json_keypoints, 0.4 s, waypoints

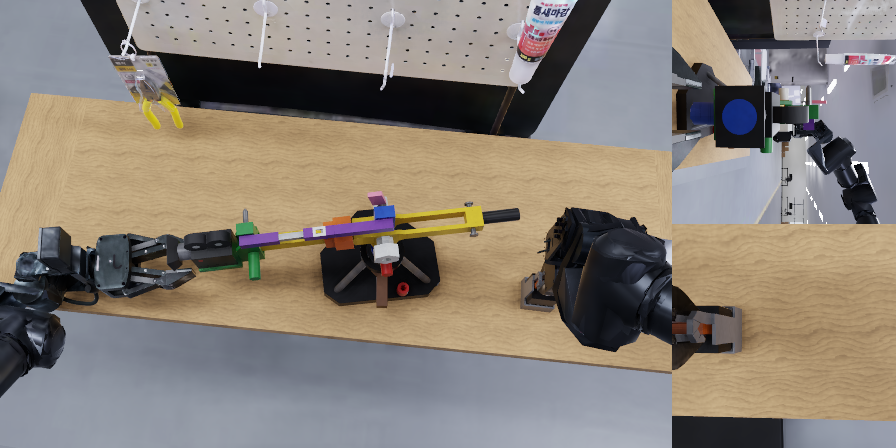R 449 -290 198, 0 0 -100, -100 2 0, 8. L 415 243 231, 18 -98 5, -98 -18 -1, 33. Camera 136 -7 1164, 36 4 -93, 11 -99 0
{"right": {"points": [449.5, -289.7, 317.6, 463.2, -290.0, 197.5, 435.0, -289.4, 197.6]}, "left": {"points": [393.5, 361.2, 224.5, 389.1, 238.6, 230.5, 440.8, 248.0, 230.9]}}

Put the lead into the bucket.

{"right": {"points": [449.7, -290.5, 311.6, 459.1, -289.7, 191.5, 439.1, -289.7, 191.6]}, "left": {"points": [393.8, 361.8, 224.5, 389.2, 239.1, 230.6, 441.1, 248.6, 231.0]}}
